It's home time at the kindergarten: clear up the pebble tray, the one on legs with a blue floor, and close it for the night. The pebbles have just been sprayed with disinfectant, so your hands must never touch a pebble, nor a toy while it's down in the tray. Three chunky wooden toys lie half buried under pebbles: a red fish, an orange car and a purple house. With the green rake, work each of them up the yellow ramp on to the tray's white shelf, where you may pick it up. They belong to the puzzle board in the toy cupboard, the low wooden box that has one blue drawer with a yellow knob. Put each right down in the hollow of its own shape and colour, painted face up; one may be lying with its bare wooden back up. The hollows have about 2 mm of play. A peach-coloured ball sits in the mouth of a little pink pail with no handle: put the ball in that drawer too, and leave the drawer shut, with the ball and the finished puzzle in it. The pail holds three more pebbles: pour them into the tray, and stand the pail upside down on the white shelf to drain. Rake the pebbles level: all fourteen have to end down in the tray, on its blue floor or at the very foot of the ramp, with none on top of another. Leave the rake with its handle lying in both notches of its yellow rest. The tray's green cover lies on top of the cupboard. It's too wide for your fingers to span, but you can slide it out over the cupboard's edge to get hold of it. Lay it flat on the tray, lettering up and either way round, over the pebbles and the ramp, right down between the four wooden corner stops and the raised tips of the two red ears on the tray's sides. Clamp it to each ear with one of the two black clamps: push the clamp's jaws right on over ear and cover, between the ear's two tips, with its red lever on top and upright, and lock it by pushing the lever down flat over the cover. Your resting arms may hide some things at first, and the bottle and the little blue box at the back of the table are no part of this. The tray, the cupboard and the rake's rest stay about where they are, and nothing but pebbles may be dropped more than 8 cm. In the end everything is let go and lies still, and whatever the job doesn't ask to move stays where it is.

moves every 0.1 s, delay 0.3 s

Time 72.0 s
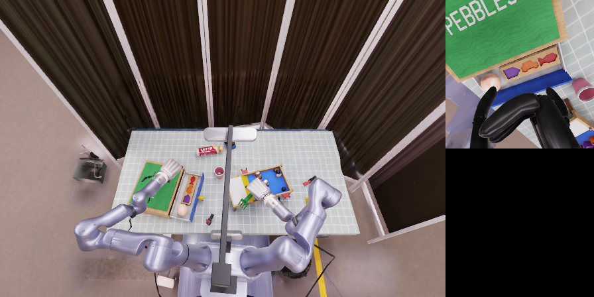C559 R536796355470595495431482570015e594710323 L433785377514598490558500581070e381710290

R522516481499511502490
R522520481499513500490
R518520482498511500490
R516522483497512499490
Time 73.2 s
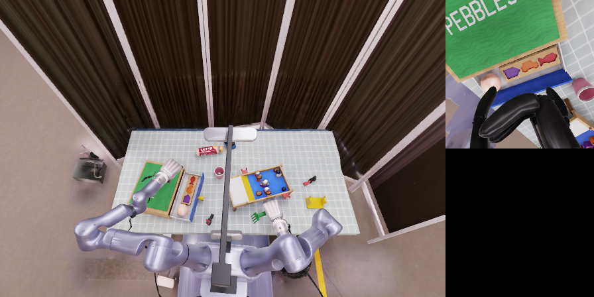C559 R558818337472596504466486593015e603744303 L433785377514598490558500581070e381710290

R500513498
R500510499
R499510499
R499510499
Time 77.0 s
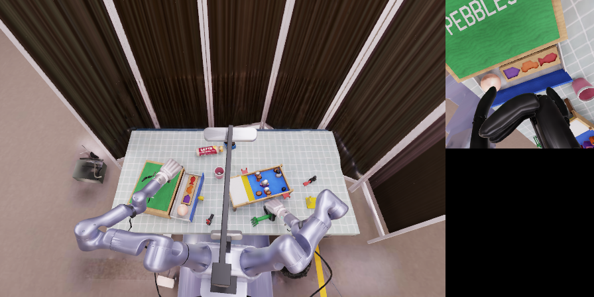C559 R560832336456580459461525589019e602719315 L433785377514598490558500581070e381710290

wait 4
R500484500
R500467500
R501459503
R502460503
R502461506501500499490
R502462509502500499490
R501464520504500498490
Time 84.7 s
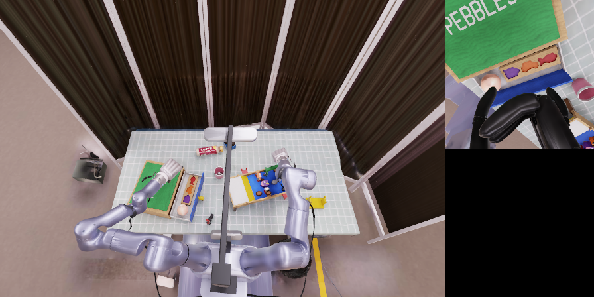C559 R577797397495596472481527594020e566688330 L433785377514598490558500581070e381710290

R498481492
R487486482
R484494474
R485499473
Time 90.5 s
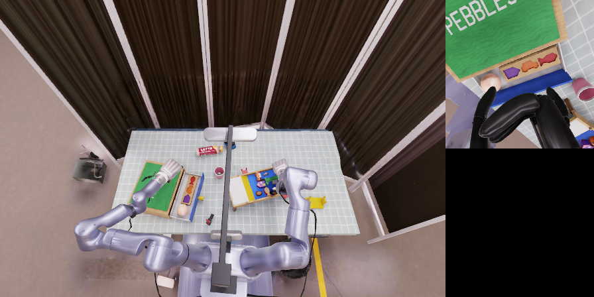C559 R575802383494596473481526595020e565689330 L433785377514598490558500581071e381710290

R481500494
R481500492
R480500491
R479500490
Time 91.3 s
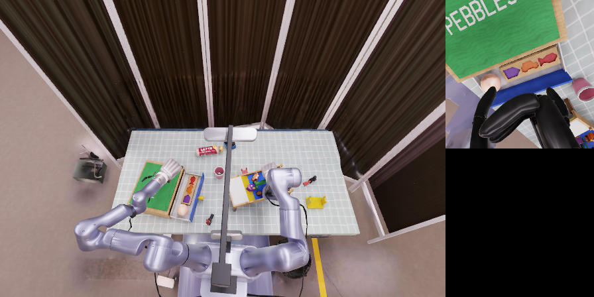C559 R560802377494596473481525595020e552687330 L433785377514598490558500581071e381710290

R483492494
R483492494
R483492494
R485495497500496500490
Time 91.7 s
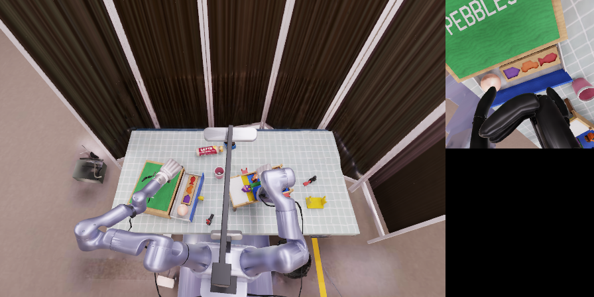C559 R553800374494596473481526595020e546685329 L433785377514598490558500581071e381710290

R486497500500493500490
R489499505500489501490
R490499510500485501490
R492500511500485500490
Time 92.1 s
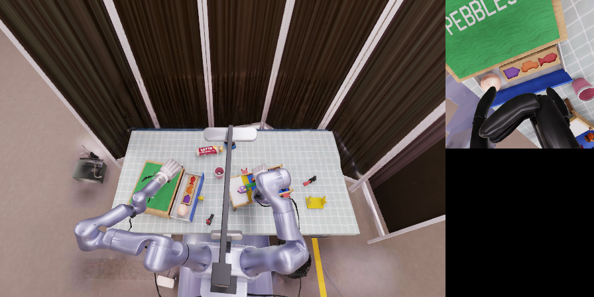C559 R547798373495596473478525594020e543683327 L433785377514598490558500581071e381710290

R491499511500485500490
R489500510500485501490
R490499510500485501490
R490499509500485500490
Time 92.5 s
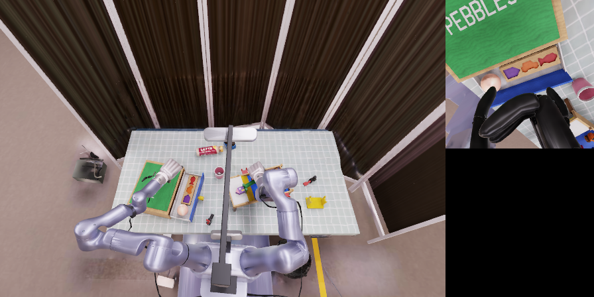C559 R543797376501596472459526588020e549683328 L433785377514598490558500581071e381710290

R490499509500485500490
R488500508500485500490
R488500507500485500490
R488499506500485501490
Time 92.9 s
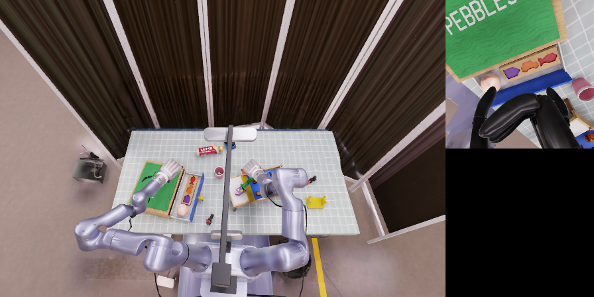C559 R538797381508596473439526575020e558684329 L433785377514598490558500581071e381710290

R489499506500485501490
R489499505500485500490
R488499504500485500490
R491498506500487500490
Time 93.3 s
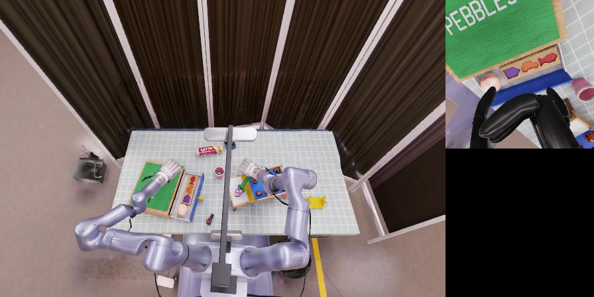C559 R533797383512596475425526561020e566687329 L433785377514598490558500581071e381710290

R495497509501490500490
R505495511501499500490
R512493510500507500490
R518490509500514500490
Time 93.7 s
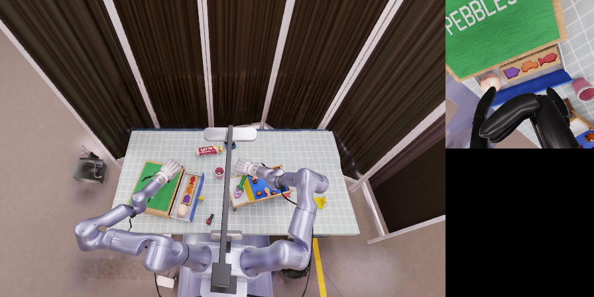C559 R528797385517596478414525545020e576692328 L433785377514598490558500581071e381710290

R518487508501517500490
R522489507501519500490
R523490506501519500490
R529493505501519500490
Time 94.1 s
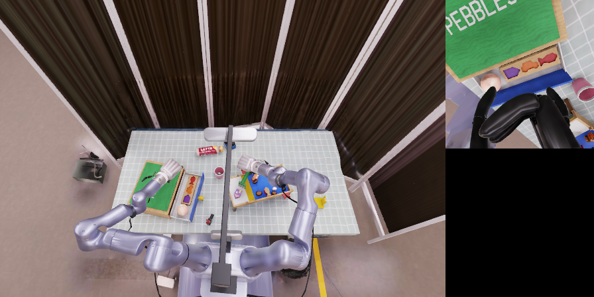C559 R534795388514596476420526555020e575690327 L433785377514598490558500581071e381710290

R531495504501519500490
R533497504500520500490
R532497503500519500490
R529498502500517500490
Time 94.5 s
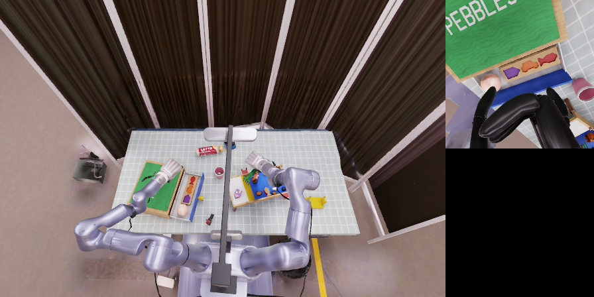C559 R544792390507596473438526574020e564682327 L433785377514598490558500581071e381710290

R524499502500515500490
R519499502500512500490
R510499502501506500490
R509499501500505500490
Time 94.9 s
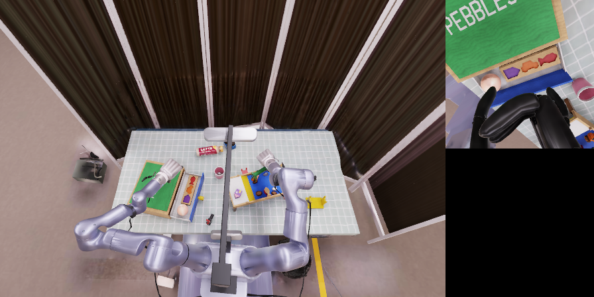C559 R557791391500596472460526588020e559680326 L433785377514598490558500581071e381710290

R509499501500506501490
R510499501500506501490
R508500500500505500490
R507500500500505500490
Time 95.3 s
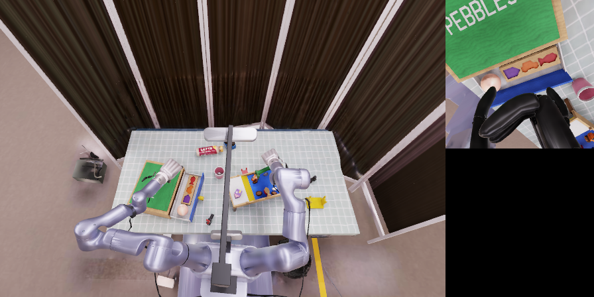C559 R563790391497596472470526592020e557680326 L433785377514598490558500581071e381710290

R507500501500505500490
R507499501500504500490
R506500501500503500490
R503500500
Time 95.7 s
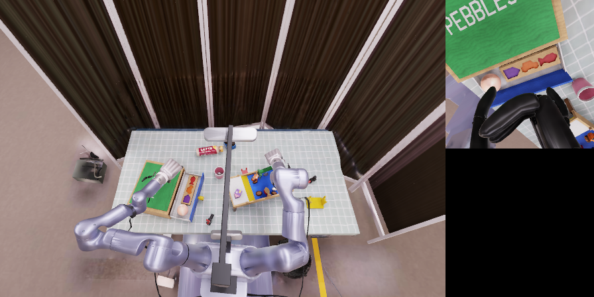C559 R566790391495596473477526594020e556680326 L433785377514598490558500581071e381710290

hold
hold
hold
L515498500497502504494
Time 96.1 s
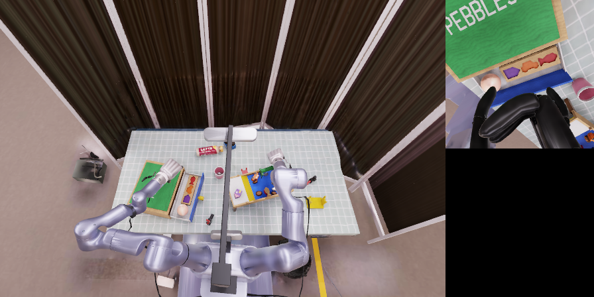C559 R568790392495596473480526595020e555681327 L433785377514598490558500581071e382709291

L529496500494505508494
L537493501494507509500
L520496501496503506500
L521497500496503506493
L527497500494505508493
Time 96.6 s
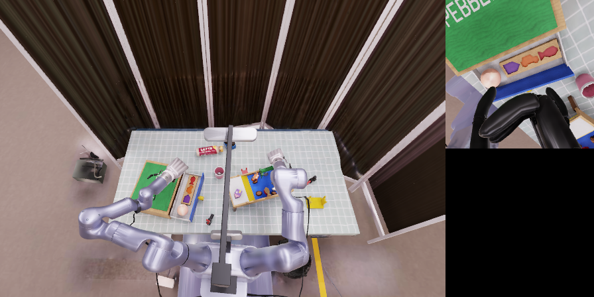C559 R568790392494596473480526595020e555681327 L441784377507599484562508578070e386703301

L537494501494507508500
L535497500495508507494
L535499498495510506493
L526500497496508504500e528485516
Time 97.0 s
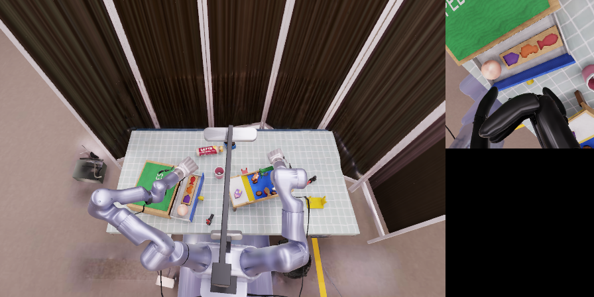C559 R568790392494596473480526595020e555681327 L452783377496597477565520573063e396693314

L528502496497510502500e524489513
L531504496497514502500
L536506493497516500500
L535507492497516499500
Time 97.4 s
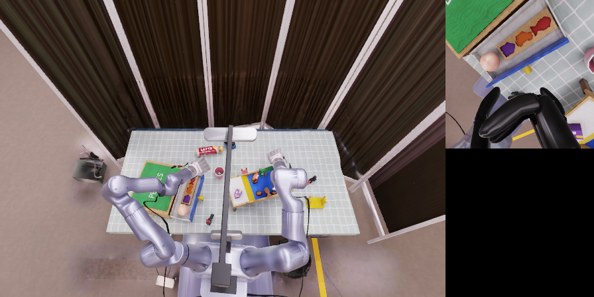C559 R568790392494596473480526595020e555681327 L464782376485595473572529563056e409687323

L531508492497517499500
L531508492497518498500
L530509491497518497500
L530510490498518496500
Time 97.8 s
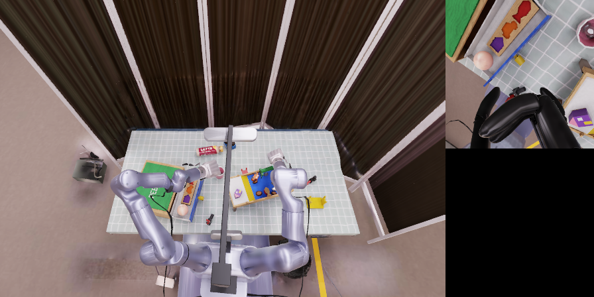C559 R568790392494596473480526595020e555681327 L477784374478594474584532544056e417685328

L528510490498518495500
L527511490498519495500
L527511491498519496500
L527511489498519496500
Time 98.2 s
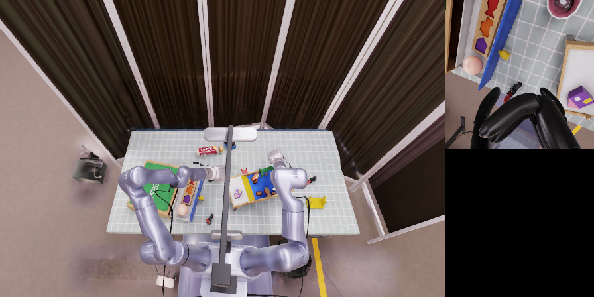C559 R568790392494596473480526595020e555681327 L489788370476594477594529520056e424686331

L527510489498520495500
L526511489498520495500
L525510490499518496500e513523510
L521509491499515497500e511521508
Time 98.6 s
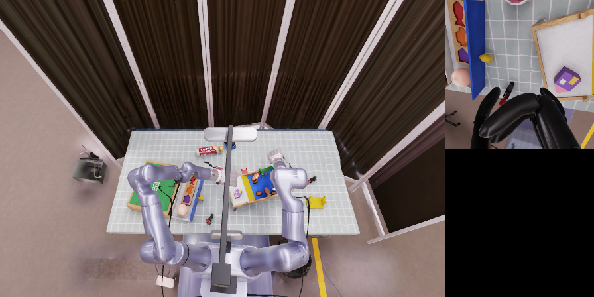C559 R568790392494596473480526595020e555681327 L500792367477595481597522493056e430691335

L517507493499512497500
L509504496499507498500
L508503496499506499500
L508504497500506499500
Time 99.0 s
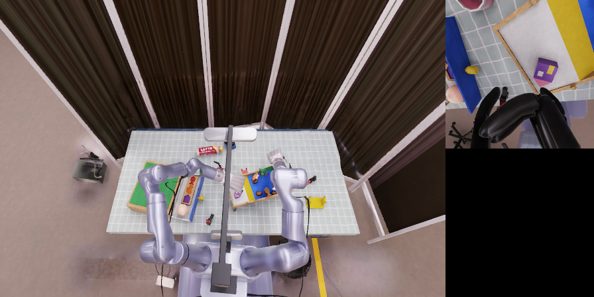C559 R568790392494596473480526595020e555681327 L509795364478596485594517471056e436699339

L509504495500506499500
L507503496499505499500
L507503497499505499500
L507504496499505499500
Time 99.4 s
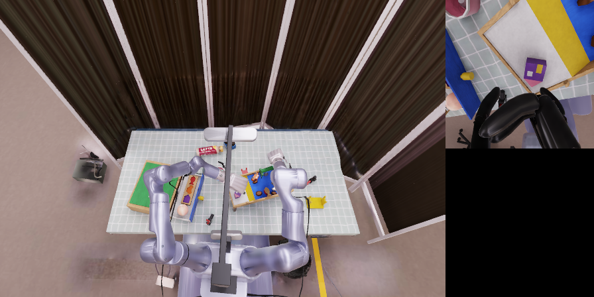C559 R568790392494596473480526595020e555681327 L513797362479597486592515462056e439703340

L507504496500505499500
L504502497500504499500
L502501498
hold
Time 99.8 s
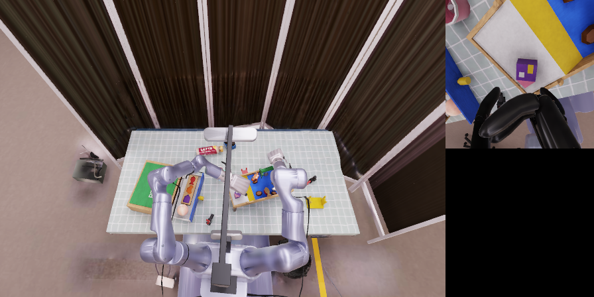C559 R568790392494596473480526595020e555681327 L516798361480597487589513456056e442706341

hold
hold
hold
L500509500
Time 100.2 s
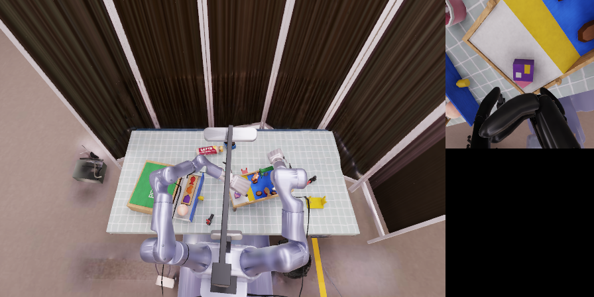C559 R568790392494596473480526595020e555681327 L516798361480597487588512454056e443707341

L500516500
L499516499
L499513500
L499511500
L499510499
L499509500
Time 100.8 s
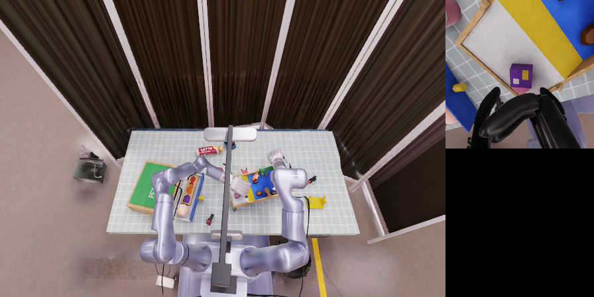C559 R568790392494596473480526595020e555681327 L517803361480597488588512454056e444711341

L499506500
L499506499
L499507500
L499508500
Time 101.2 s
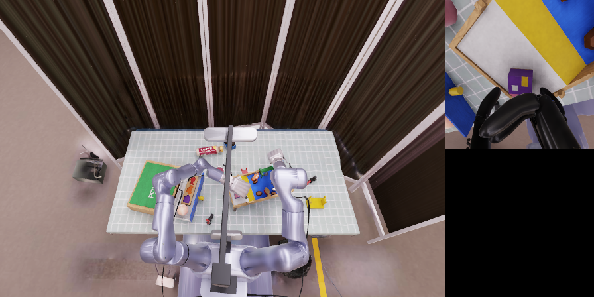C559 R568790392494596473480526595020e555681327 L517807361480597488588512454056e444714342

L499505500
L500503500
L500501500
L499501499500500500460
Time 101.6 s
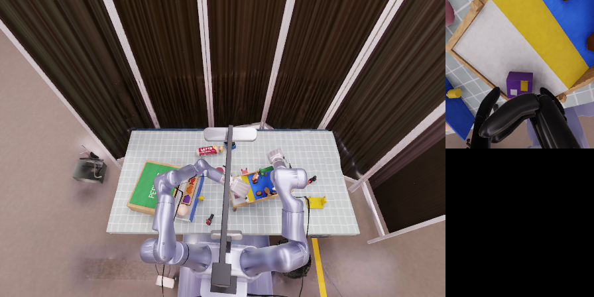C559 R568790392494596473480526595020e555681327 L517809361480597488588512454056e444716342

L499500500500500500460
L499500501500499500472
L499500501500499500472
L499500501500499500472
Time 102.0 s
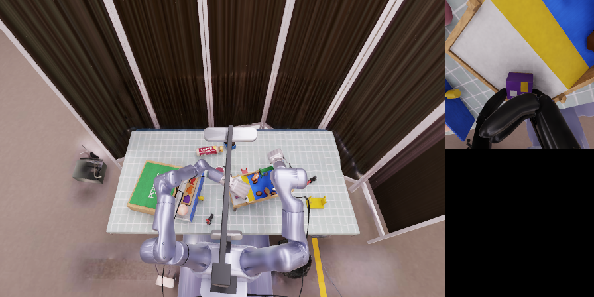C559 R568790392494596473480526595020e555681327 L517810360480597488588512453033e445717342

hold
hold
hold
hold
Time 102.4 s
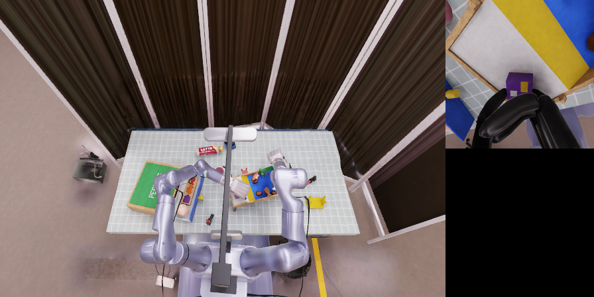C559 R568790392494596473480526595020e554681327 L517810360480597487588512454033e444716342

R489503490 L498485500500500501490
R478507481501500500490 L497471499500501501490
R477508480 L498469501
R482508484501499500490 L488475495502503504490
R484510486 L478477490504505508490
R485511486 L477481491504505508490
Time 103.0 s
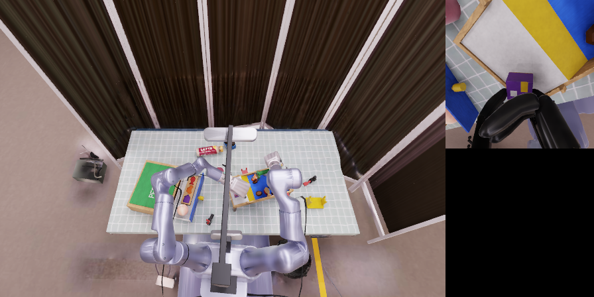C559 R563792387494596473480525595020e550681326 L515803360479597487588513454033e443710341

R490512492 L475484491504505509490
R496513498 L472485488505505510490
R499515500 L470484488505506510490e491469487
R500510500 L481490494503504506490e493484492
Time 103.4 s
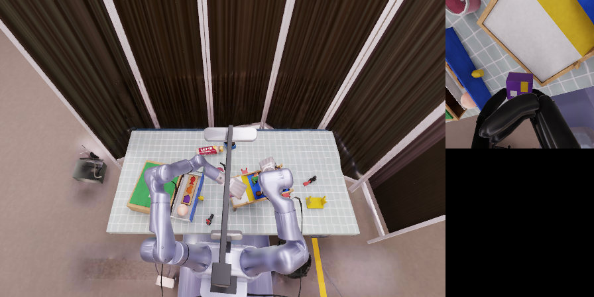C559 R557795381494596474480524595020e544683327 L508795356469595493583523449033e441697339

R500509500 L481491494504507506490
R500510501 L475489488504511509490
R500508500 L481492492503508507490
R508503501 L484495495503509505490
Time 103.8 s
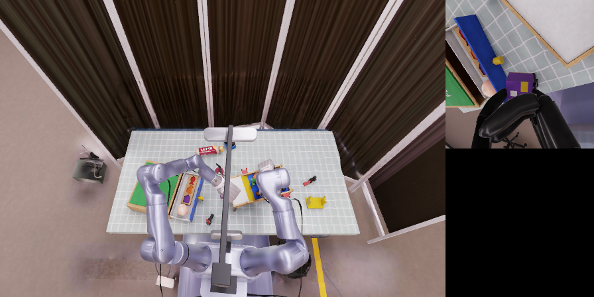C559 R556800381494596474479524595020e543687329 L497790352458591501576535445033e439687335

R515501504 L480495493503513506490
R519500505 L479496491502516507490
R520499505 L481498492502517507490
R520499504 L483499494502517506490
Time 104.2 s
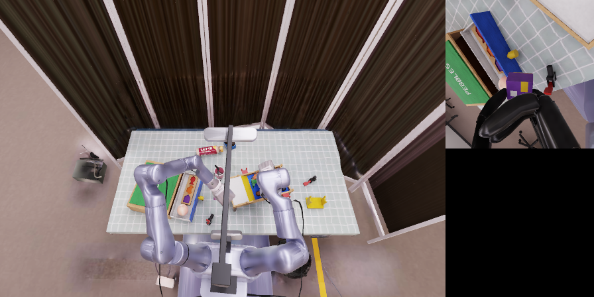C559 R558802381494596474479525595020e544689330 L489787349451586512563545437033e439681332

R520500504 L485500495501518505490e500501501
R520500504 L486501495501518505490e500503502
R520500504 L487502495501518504490
R520500504 L488503495500519504490
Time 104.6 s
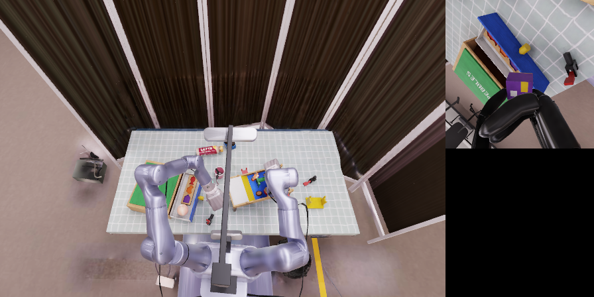C559 R566802383494596474479524595020e552689331 L482786346448581527542552425033e441679330

R519500504 L490504495499519504490
R511489502 L491505496499519504490
R503478500 L491505496500519504490
R492478498501494500490 L491505497500519504490
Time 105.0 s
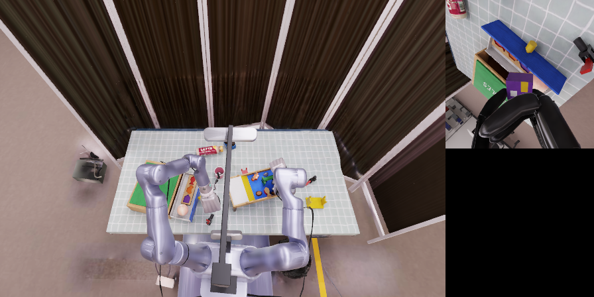C559 R574802384494596474479524595020e558688331 L476787345453578542517555418033e442680331

R486485494501488499490 L491505497499519504490
R480493490501483500490 L491505498499519504490
R478497490501481500490 L491505498499519504490
R478499488500481500490 L491506499498519503490
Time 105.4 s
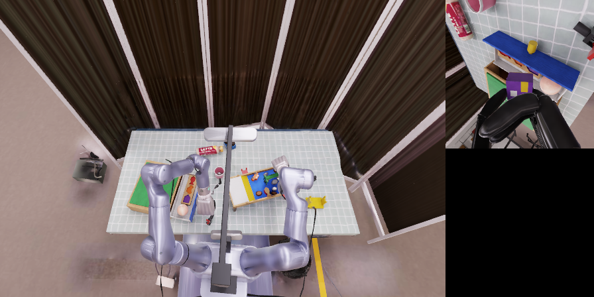C559 R574796384496596474475524594020e562683328 L472789344462576553492555417033e445681332

R477498488500481500490 L491506500498519503490e504509505
R478498489500481500490 L490506500498518504490
R478498489500481501490 L490506500497519504490
R481502490500484501490 L490506502497519504490
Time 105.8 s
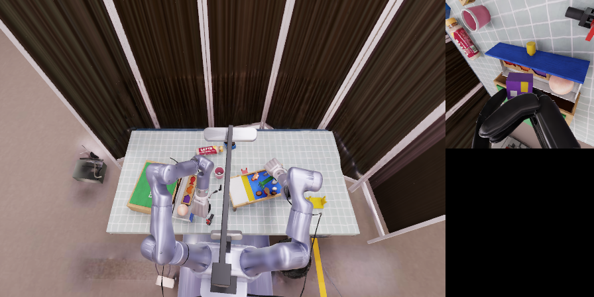C559 R564794379503597474451524584020e568681325 L469792344475575561466552422033e448684333

R485507492500487500490 L490506503497518504490
R492514496500493500490 L490507503497518504490
R497518499 L489507503496518504490
R500517500 L489507505496518504490
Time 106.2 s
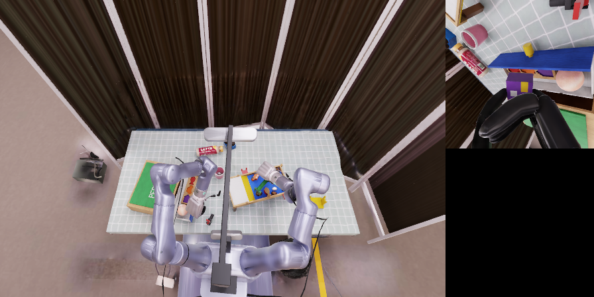C559 R556795375508597475432524569020e572682324 L465794344489577563444548432033e451687335

R499514501 L489507506496518505490
R502508508 L489507506495518505490
R506503514 L488507507495518505490
R508501517 L487507509495517505490
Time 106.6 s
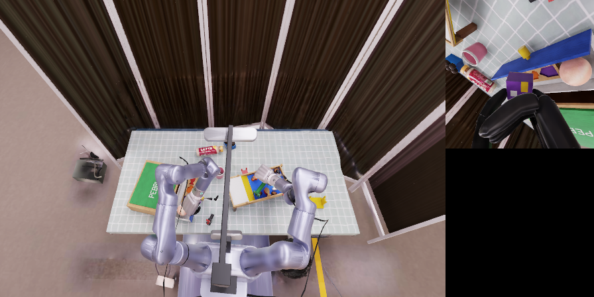C559 R555801374509597476429524567020e573687327 L461797346502580560425541448033e454691336

R509501517 L488507509494517505490
R508501517 L488508510493517506490
R509501517 L487508511493517506490
R508502517 L487508512493516506490
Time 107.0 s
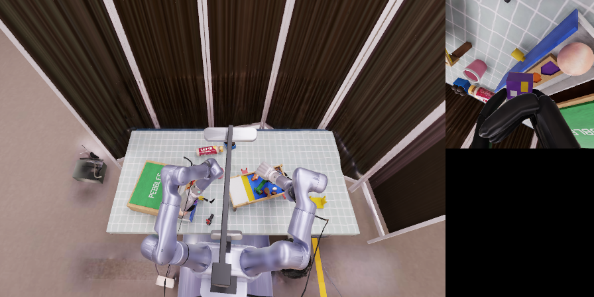C559 R557802380509597476429523567020e574689328 L457800349512585552412533467033e458696337

R509502517 L487508512493516506490
R506494511 L487509511493517506490
R504486506 L487509512493517506490
R503480504501503499490 L488510512494515506490
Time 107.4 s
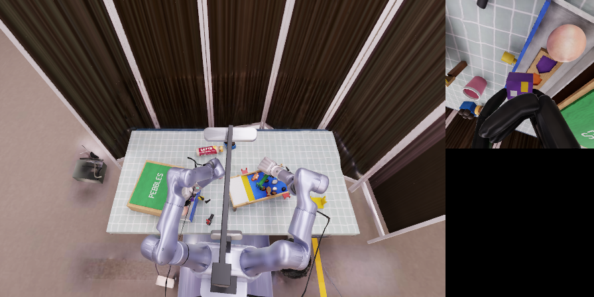C559 R560802387508597476429523567020e576691328 L452803354517591539404523487033e462703338

R502479502501507499490 L489512511494514506490
R503485501500512500490 L490516508495513505490
R506490502500516500490 L491520507496511504490e502524499
R506494502500516500490 L495525504497506502490e501528499
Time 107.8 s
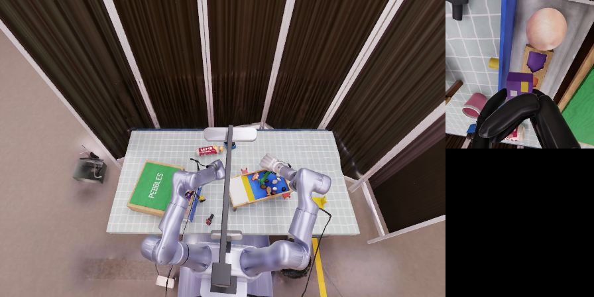C559 R562796389509597476432524569020e576688326 L448807359517595525402516509033e465710338

R504496502500513500490 L499526501
R502499501500510500490 L500523499
R501499501500507500490 L499516500
R502499501500508500490 L499513500
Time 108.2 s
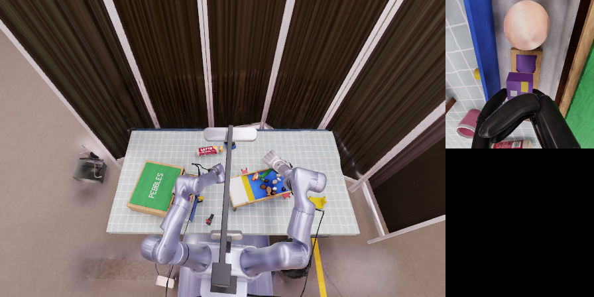C559 R565792390504597475447523582020e570683326 L445816362516597518403512520033e467720337

R503498501500509500490 L499511499
R502499500499508500490 L499510499
R501499500500506500490 L500508500
R502500500500505500490 L500507500
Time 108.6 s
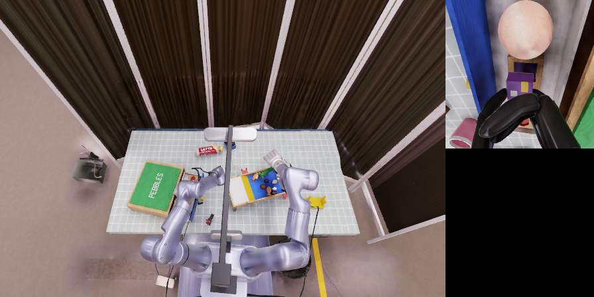C559 R566791391500597475459523588020e564682327 L445822362516597518403512520033e468727335

R503499501500509500490 L499504499
R505497502500514500490
R503498502500512499490
R501499502500505499490
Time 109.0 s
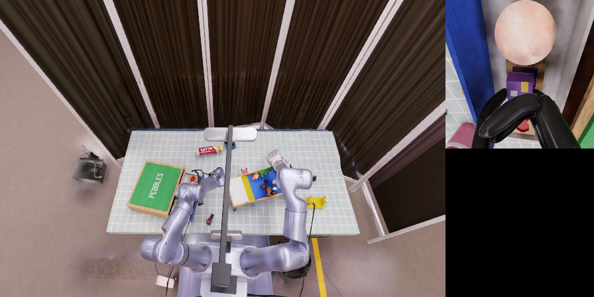C559 R567791391497597475468523592020e558681327 L445825362516597518403512520033e468731334

hold
hold
hold
L499501499500501500490
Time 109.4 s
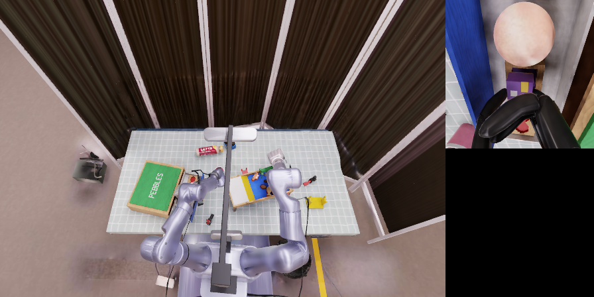C559 R568790392494597475480523595020e551681327 L445825362516597518403512520033e468731334

L497502498499502501490
L498502500
L499502501
L500503499
L500503499
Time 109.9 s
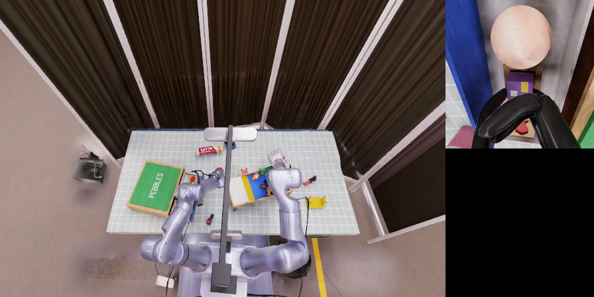C559 R568790392494597475480523595020e551681327 L444826361515597517403512522033e468731334

L500504499
L500503499
L500503499
L500503500
